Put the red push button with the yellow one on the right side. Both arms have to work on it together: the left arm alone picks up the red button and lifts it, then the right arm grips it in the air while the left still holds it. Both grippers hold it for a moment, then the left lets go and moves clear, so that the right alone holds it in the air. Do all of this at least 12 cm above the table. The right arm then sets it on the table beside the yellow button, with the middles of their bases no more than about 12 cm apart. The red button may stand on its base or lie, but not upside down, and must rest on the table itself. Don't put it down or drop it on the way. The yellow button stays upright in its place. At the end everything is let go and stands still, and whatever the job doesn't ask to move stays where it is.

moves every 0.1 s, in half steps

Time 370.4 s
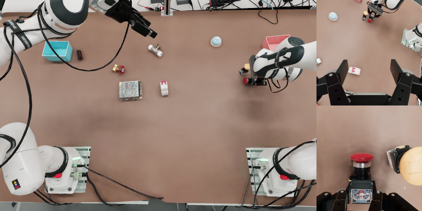C571 R633757373496600500501500600036e631599302 L492642369570571500532468411076e377587271

R500494496
R500494496
R500494496
R500494496
R500494496
R500494496
R500494496500500500529
R500494496500500500529
R500478494500500500529
R500462494500500500520
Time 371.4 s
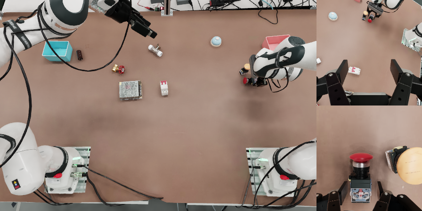C571 R633755374496600501501499600061e631598301 L492642369570571500532468411076e377587271

R500432492498500500508
R502406488
R502384486
R500372484
R500380482
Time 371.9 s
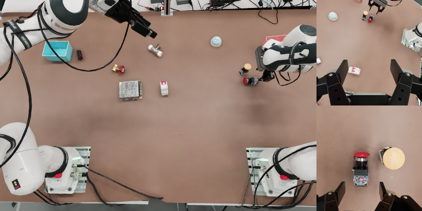C571 R633738375494600501500499600065e635592289 L492642369570571500532468411076e377587271

R500392482
R502434484
R504468486498504494500
R506496488496504494500
R508510490496504492500
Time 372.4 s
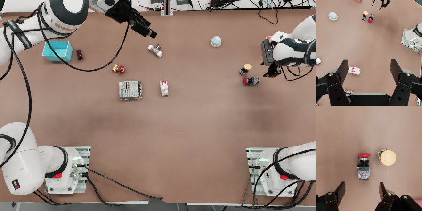C571 R632726374493600502500498600065e639589277 L492642369570571500532468411076e377587271

R508512492496504492500
R508508496496504494500
R506506498496504496500
R506506500
R506504504
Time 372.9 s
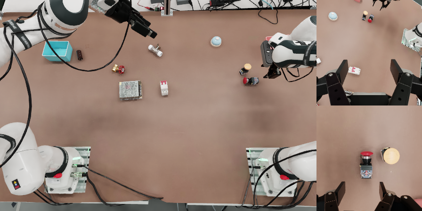C571 R633727372495600500502500600065e639589277 L492642369571571500532468411076e377587271

R504504506
R502504506
R500504506
R500502506
R500500508
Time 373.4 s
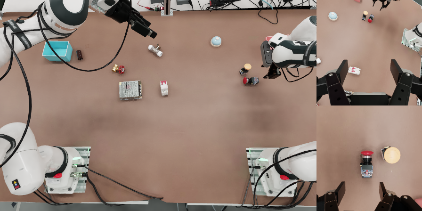C571 R633727372495600500502500600065e639589278 L492642369571571500532468411076e377587271

R500500506
R500500504
hold
hold
hold
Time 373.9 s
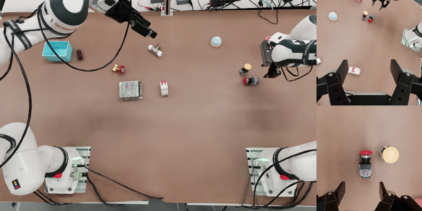C571 R634727373496600500502500600065e638589278 L492642369571571500532468411076e377587271

hold
hold
hold
hold
hold
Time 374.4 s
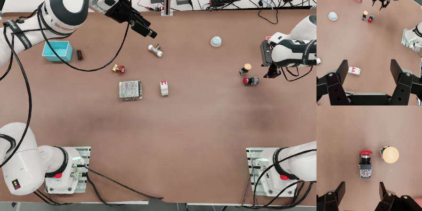C571 R634727373496600500502501600064e638589278 L492642369571571500532468411076e377587271

hold
hold
hold
hold
hold
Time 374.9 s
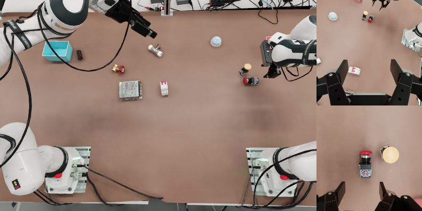C571 R634727373496600500502501600064e638589278 L492642369571571500532468411076e377587271

done
